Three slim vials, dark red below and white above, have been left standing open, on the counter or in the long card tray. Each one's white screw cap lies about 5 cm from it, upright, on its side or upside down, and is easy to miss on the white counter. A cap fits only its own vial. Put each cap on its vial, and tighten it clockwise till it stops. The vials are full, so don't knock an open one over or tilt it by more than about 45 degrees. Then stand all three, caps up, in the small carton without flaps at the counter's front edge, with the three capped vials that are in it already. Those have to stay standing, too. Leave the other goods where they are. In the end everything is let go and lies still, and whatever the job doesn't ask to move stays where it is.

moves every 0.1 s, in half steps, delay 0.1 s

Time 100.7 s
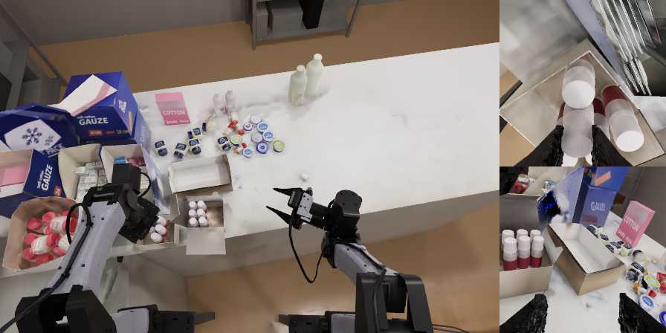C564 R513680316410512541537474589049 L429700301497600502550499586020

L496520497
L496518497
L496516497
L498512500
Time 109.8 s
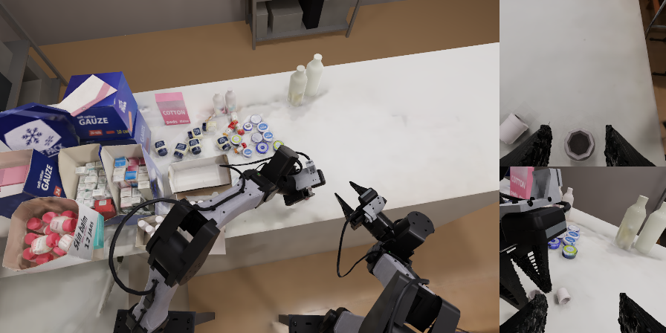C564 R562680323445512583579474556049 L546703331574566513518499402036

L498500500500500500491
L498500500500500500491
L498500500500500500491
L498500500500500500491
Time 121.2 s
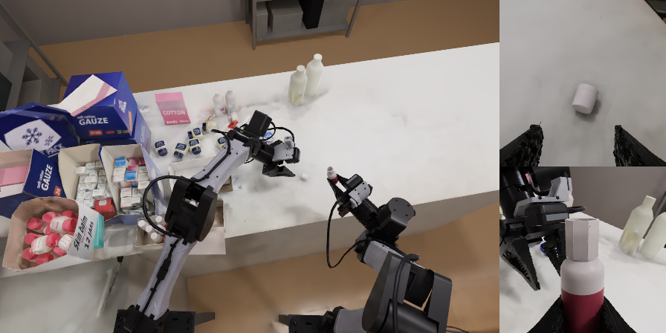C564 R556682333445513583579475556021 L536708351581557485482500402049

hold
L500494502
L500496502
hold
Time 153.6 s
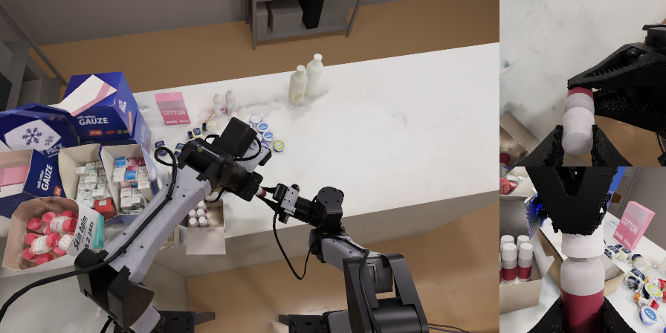C564 R505682321411512544539473588021 L502670319538592512578474443020

L501500504
L503500505
L503500507
L503500507
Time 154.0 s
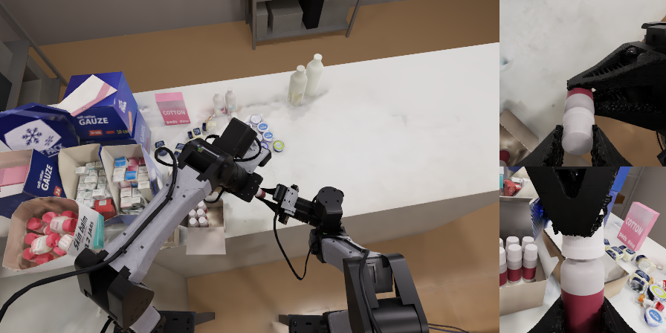C564 R505682321410512542538474589021 L502670318538592511578474443020

L503500507
L503500507496486497490
L505502507491472495490
L507504507487462494490
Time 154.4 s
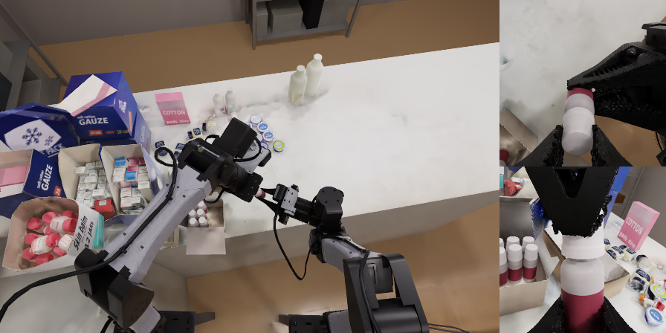C564 R505682321410513542538475589021 L502670318538592511579474445020

L507508509485460494490
L509510509491470495490
L509514509495480495490
L511516510508510499490
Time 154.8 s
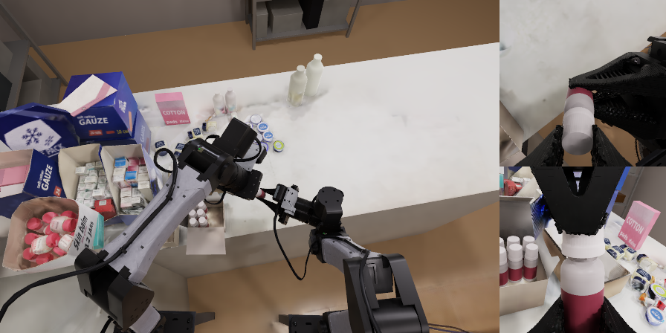C564 R505682320410513542538475589021 L502670318538592511586469460020

L511520510518536503490
L511520510527556506490
L513518510533570507490
L513518510535576509490
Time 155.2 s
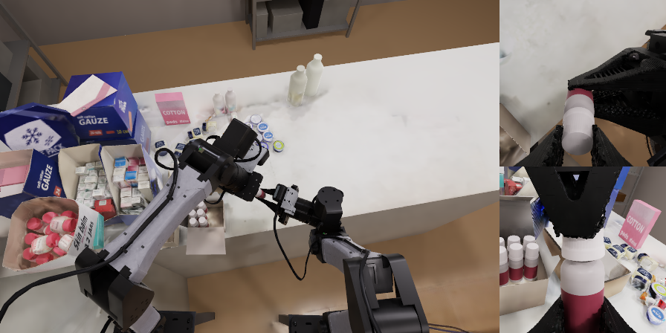C564 R505682320410513542538476589021 L502671318538592511580473447020

L513518510537578510490
L513520510537580510490
L515524510537582510490
L515524510539582510490
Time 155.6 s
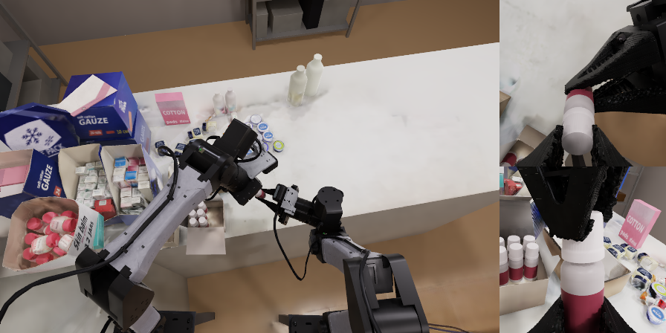C564 R505682320410513542538476589021 L502671318538592511557486419020

L517526511537582510490
R500496500 L517528511537582510490
R498494500 L517526509537584510490
R498494498 L517528507537584510490
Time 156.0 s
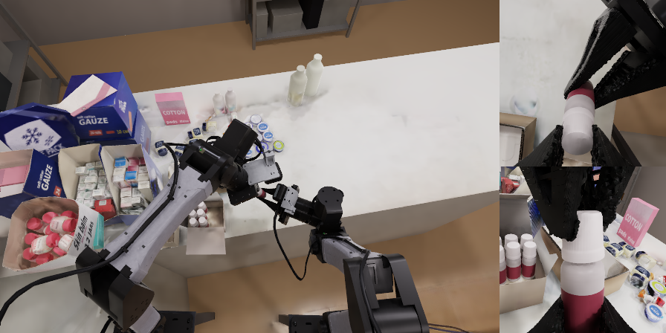C564 R505682321411514543539476589021 L502671319538592512529501404020

R496496497 L517530505537586512490
R497496495 L516528504537586512490
R495496495 L516528504537588512490
R495496495 L500500500500500500490
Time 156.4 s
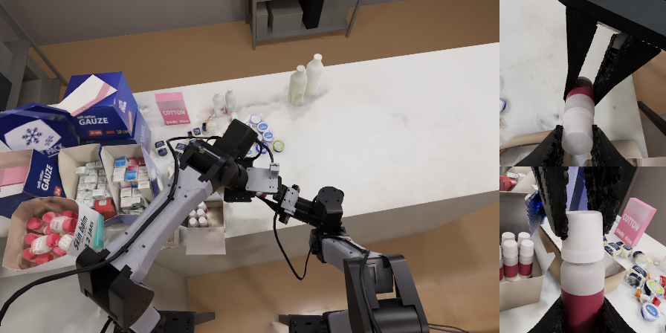C564 R505682321411514544539474588021 L502671319538592513490518402020

R495496495 L500500500500500500490
R495496493498494502490
R497496495
R497498495
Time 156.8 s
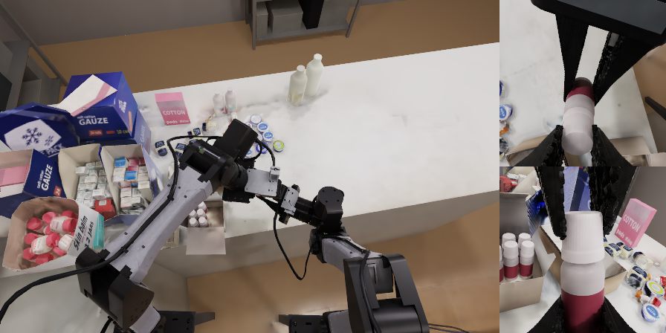C564 R505682321411514544539474588021 L502671319538592513485519403020

R496498497 L502502500508518503490
R496498497 L502502500516536504490
R496498497 L502504500523554508490
R496498497 L500500500500500500490
R496498497 L500500500500500500490
R496498497
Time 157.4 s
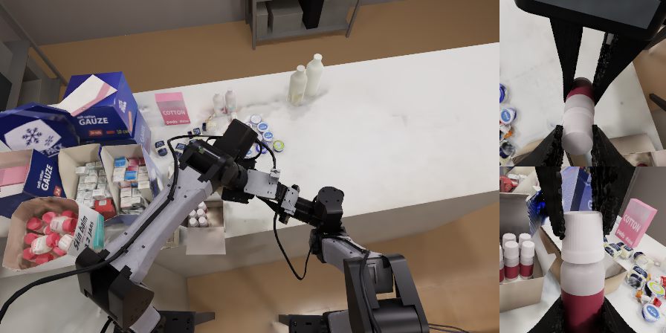C564 R505682321411514543539475589021 L502671319538592512481521404021

hold
hold
hold
R500496502502500500520
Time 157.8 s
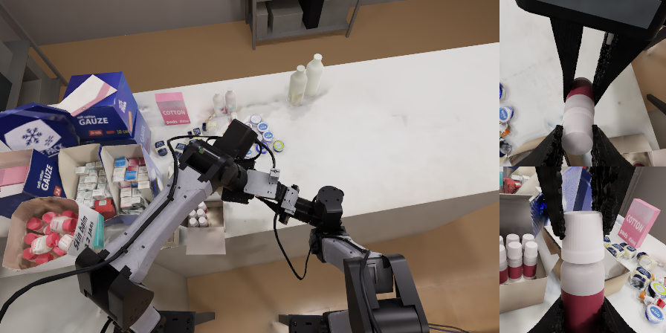C564 R505682321410514542538475589021 L502671319538592512482520404020

R500496502502500500520
R502500502502502500513
R514510512500512498500
R514514514498512498500
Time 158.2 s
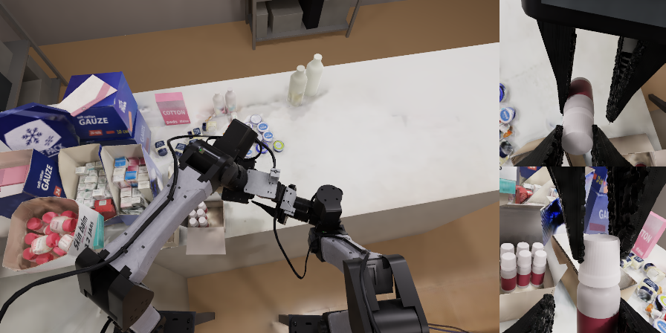C564 R503680319408511537533474591040 L502671319538592512481521404020

R514516512496512497500
R531518493492508497500
R547520471488504498500
R557514472492504497500 L479476491497496504490
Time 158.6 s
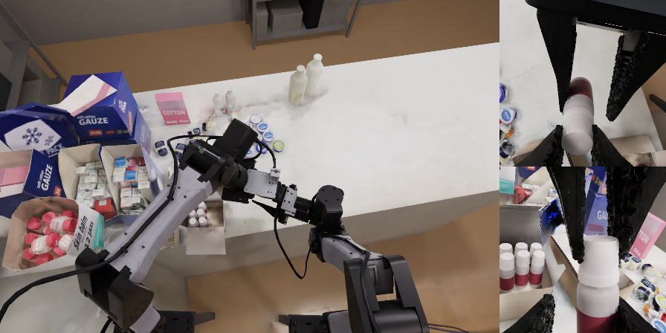C564 R505680319408511538535474590040 L503671320538591513481521404020

R552506480496504497500 L458452481495492505490
R532510489496502497510 L438446484491480507490
R520516489494500499510 L421452486484470510490
R508522489492498499505 L391456487480450511490
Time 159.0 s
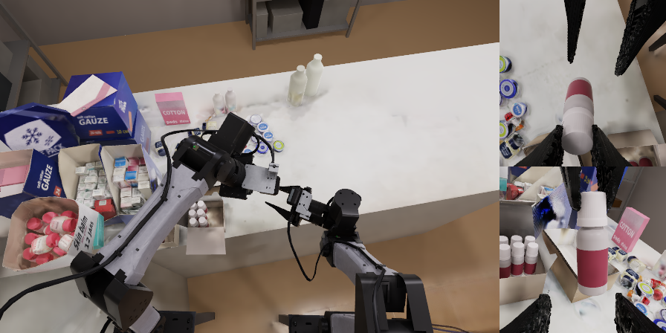C564 R512678318410511542538472588047 L500665321538591516484524404020

R506520489492500499500 L373454484476436510490
R504520490492500499500 L346450478472418510490
R504522490490500498500 L330446472470406510490
R503520492492500499500 L322466460468396509490
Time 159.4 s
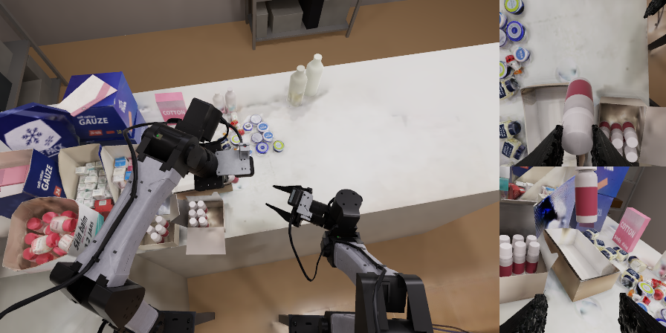C564 R513678317410511542538472588049 L481658324530593521514517403020

R503520492492500499500 L324492446464390509490
R503516492494500499500 L330512433463386506490
R503512496 L336526424463382504490
R502506498 L349542414465382505490
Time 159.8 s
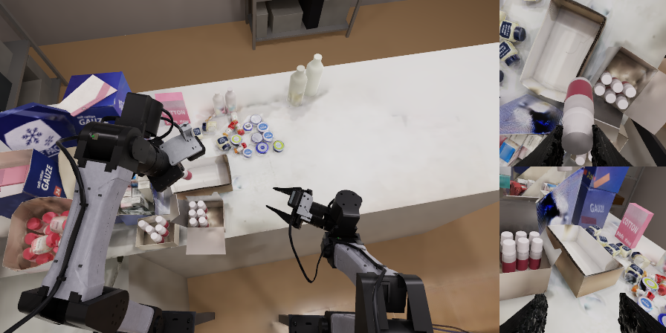C564 R513680317410512542537473589049 L457654323518595525557510419020

L364552408469386503490
L390562400471396504490
L408564403475404504490
L432564415479420503490
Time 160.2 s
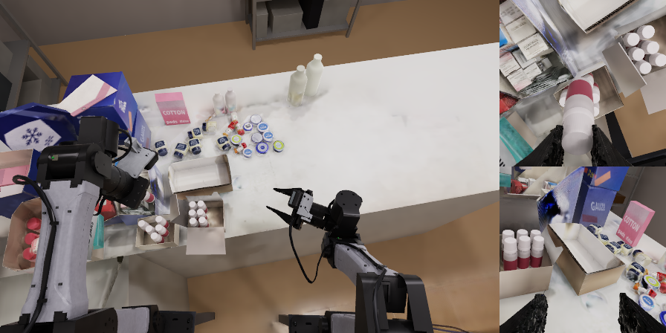C564 R513680316410512541537474589049 L433662310504599515594501466020

L448562431484430502490
L466554442486446500490
L480548448486458500490
L490542460486472498490
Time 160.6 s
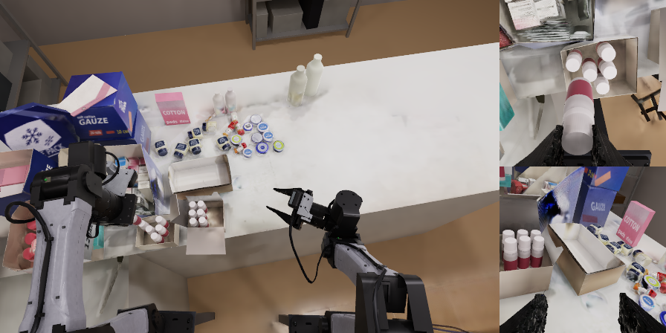C564 R513680316410512541537474589049 L425672300500600508600500497020

L497540469484482498490
L497528477486488498490
L499520480488490498490
L499516480488492498490
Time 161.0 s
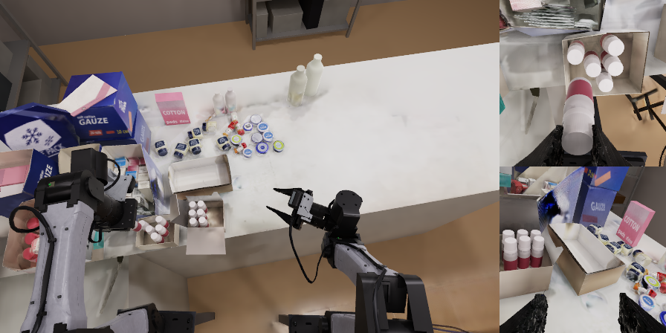C564 R513680316410512541537474589049 L425675298501600505600499503020

L499518478488492498490
L499518478488492498490
L499516478488492498490
L499512482490494500490
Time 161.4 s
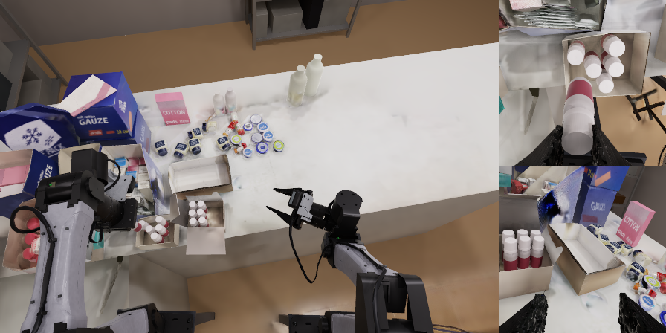C564 R513680316410512541537474589049 L424676298501600504600499504020

L498508488492496501490
L500506488494498501490
L500504490494498499490
L499504492
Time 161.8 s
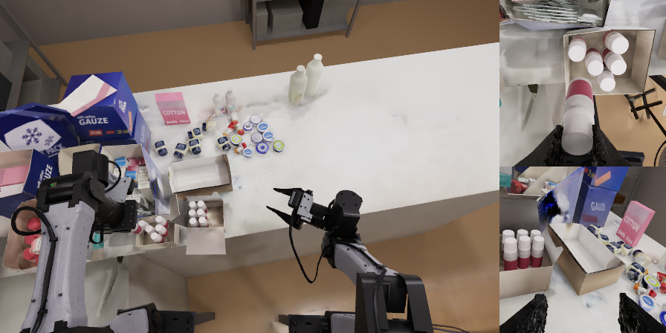C564 R513680316410512541537474589049 L424677297501600503600499507020

L499502492
L501500494
L501500494
L501500494
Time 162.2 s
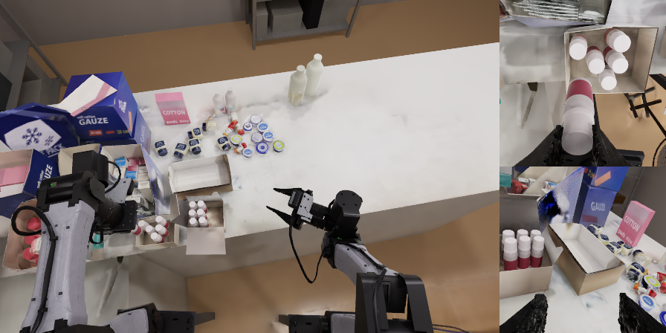C564 R513680316410512541537474589049 L424677296501600502600499507020

hold
hold
hold
hold
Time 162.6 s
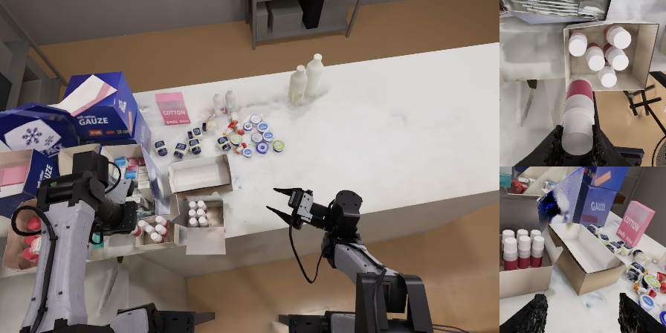C564 R513680316410512541537474589049 L424678296501600501600499508020

hold
L499504504504502503490
L499510506507500505490
L499512508509500505490
L498508512511500506490
L498502516516500504490
L498502514514500504490
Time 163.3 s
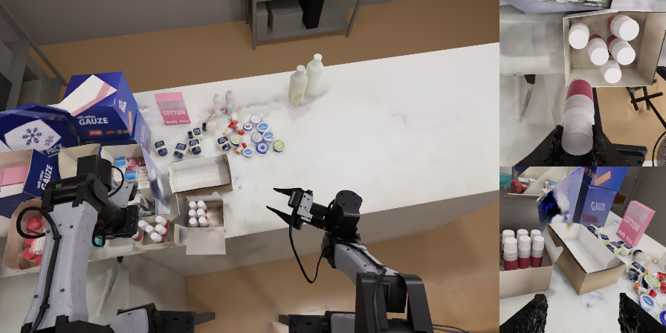C564 R513680316410512541537474589049 L424681294501600497600499508020

L500504512512500504490
L500504512510500504490
L500504510510500504490
L500498512512500504490
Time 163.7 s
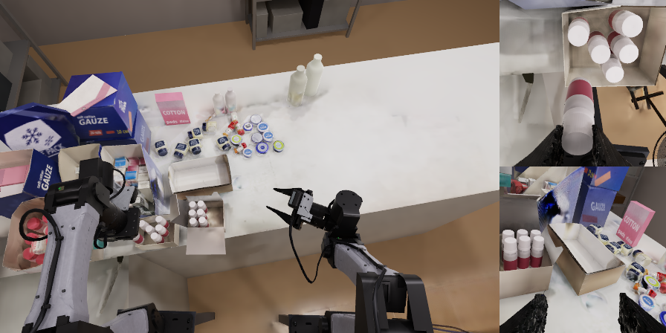C564 R513680316410512541537474589049 L424683293501600496600499508020

L500496516512500504490
L499492518514500504490
L497492518514500504490
L497492518514500502490
L499492518514500502490
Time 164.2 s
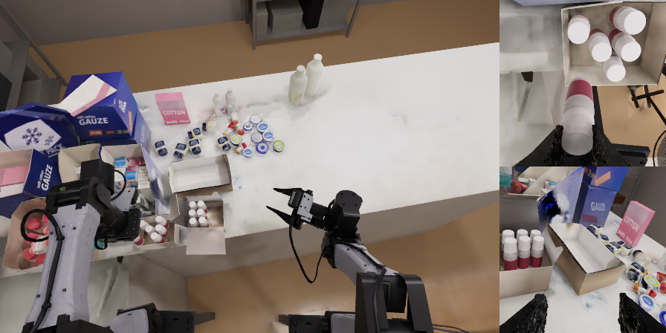C564 R513680316410512541537474589049 L424683292501600495600500508020

L499498518512500502490
L500506514510500502490
L498514512506500501490
L500512510
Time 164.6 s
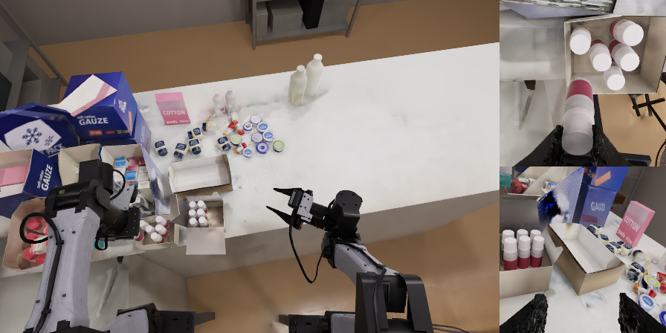C564 R513680316410512541537474589049 L424683294500600500600500508020

L500512510
L499514508
L501516506
L501516506
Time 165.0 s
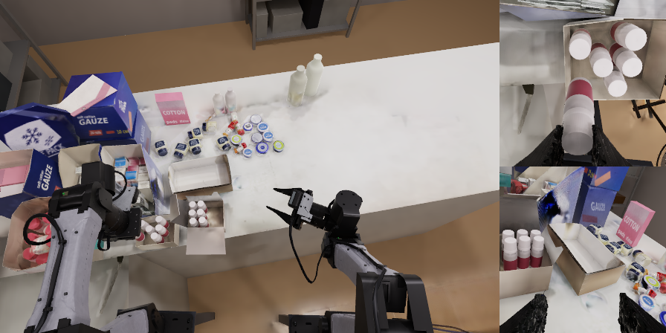C564 R513680316410512541537474589049 L424686294500600501600500508020

L499516506
L499514506
L499514506
L499514506
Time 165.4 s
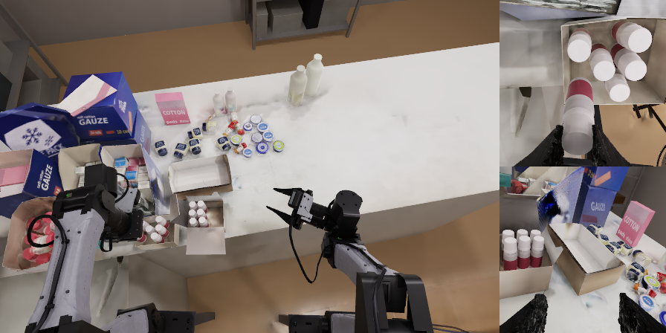C564 R513680316410512541537474589049 L424688294500600501600500508020

L499514504
L499514504
L499514506
L499514506
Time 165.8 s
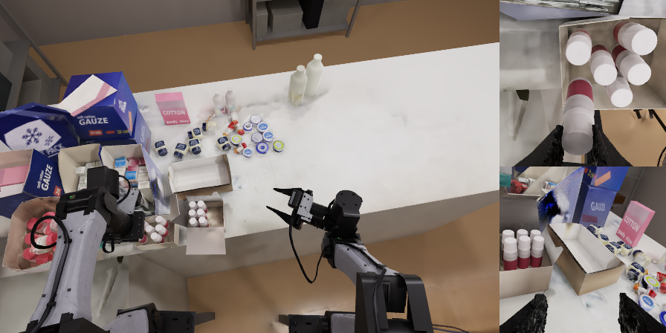C564 R513680316410512541537474589049 L424691294500600501600500508020

L499514504
L499516504
L499514504
L499514506
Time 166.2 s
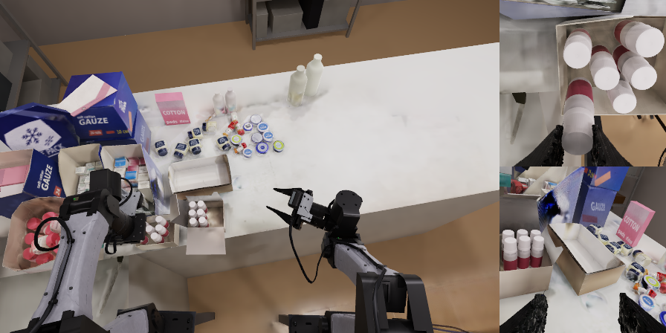C564 R513680316410512541537474589049 L424694294500600500600500508020

L499514506
L499514504
L499514504
L499514504
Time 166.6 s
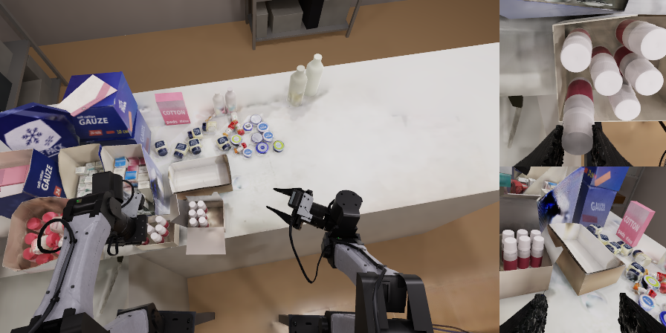C564 R513680316410512541537474589049 L424696293500600501600500508020

L499514504
L499516504
L499516506
L499518506
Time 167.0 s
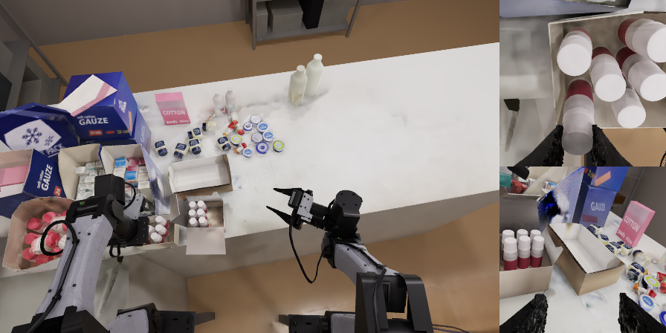C564 R513680316410512541537474589049 L424699293500600501600500508020

L497512506
L497512506
L497514506
L499512504
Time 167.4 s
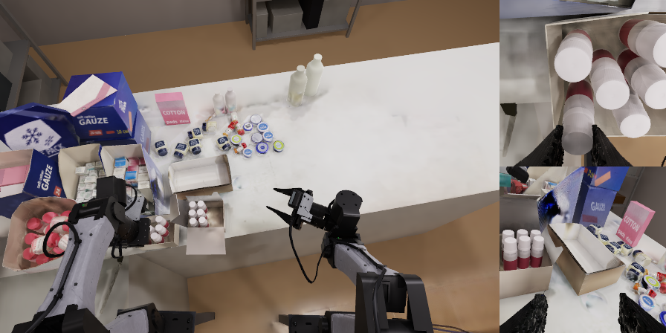C564 R513680316410512541537474589049 L424701293500600501600500508020

L500512502
L500510500498500500490
L500508500
L500506502
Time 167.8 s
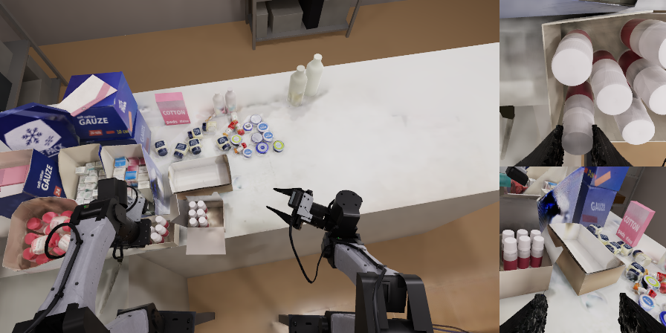C564 R513680316410512541537474589049 L424702293500600502600500508020

L500506500
L500506502
L500506500
L500506500
L500506500
L500504500
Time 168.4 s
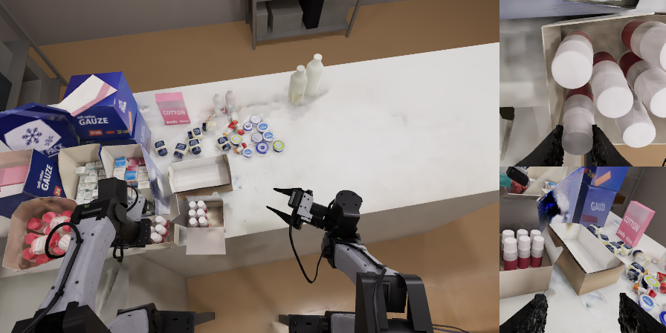C564 R513680316410512541537474589049 L424703293500600501600500508020

hold
hold
L500500498500500500514
L500500498500500500507
